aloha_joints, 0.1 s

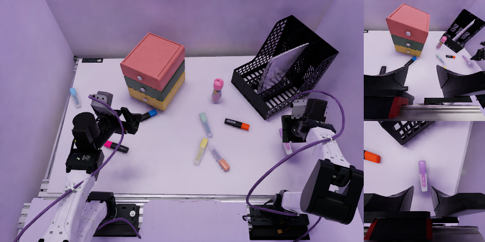R joints -18 76 44 -27 -7 -17, 283 -383 75, 52 -5 -85, 1 -100 6, 50. L joints -3 42 32 -1 22 -12, 290 220 237, 89 -41 -19, -35 -89 28, 82. Camera -171 25 972, 50 2 -86, 1 -100 -1
[-0.050, 0.736, 0.556, -0.025, 0.384, -0.217, 1.00, -0.310, 1.332, 0.774, -0.475, -0.119, -0.298, 0.61]

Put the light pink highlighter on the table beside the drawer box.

[-0.050, 0.736, 0.556, -0.025, 0.384, -0.217, 1.00, -0.380, 1.404, 0.788, -0.461, -0.231, -0.421, 0.60]
